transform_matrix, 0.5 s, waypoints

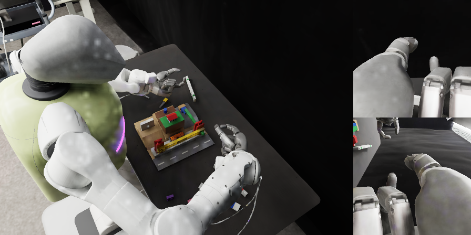R 491 -198 226, -16 98 -14, -77 -3 64, 26, tips -42 -75 199, -38 -108 198, -20 -74 103, 1 -77 96, 20 -84 87. L 542 167 175, 88 -14 45, 26 -66 -71, 34, tips -47 71 200, -44 113 200, -20 74 102, 0 76 96, 18 82 86. Camera 68 -598 1023, 30 52 -80, 86 -50 0
right matrix: -0.617 -0.771 -0.157 0.491 -0.207 -0.033 0.978 -0.198 -0.759 0.636 -0.139 0.226; gripper: 0.026; thumb: -0.042 -0.075 0.199; index: -0.038 -0.108 0.198; middle: -0.020 -0.074 0.103; ring: 0.001 -0.077 0.096; little: 0.020 -0.084 0.087
left matrix: -0.394 0.255 0.883 0.542 -0.740 -0.658 -0.139 0.167 0.546 -0.708 0.448 0.175; gripper: 0.034; thumb: -0.047 0.071 0.200; index: -0.044 0.113 0.200; middle: -0.020 0.074 0.102; ring: 0.000 0.076 0.096; little: 0.018 0.082 0.086

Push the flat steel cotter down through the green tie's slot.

right matrix: -0.618 -0.771 -0.157 0.491 -0.207 -0.033 0.978 -0.198 -0.759 0.637 -0.139 0.226; gripper: 0.029; thumb: -0.041 -0.076 0.199
left matrix: 0.034 0.086 0.996 0.511 -0.516 -0.852 0.091 0.185 0.856 -0.517 0.015 0.082; gripper: 0.036; thumb: -0.047 0.072 0.200
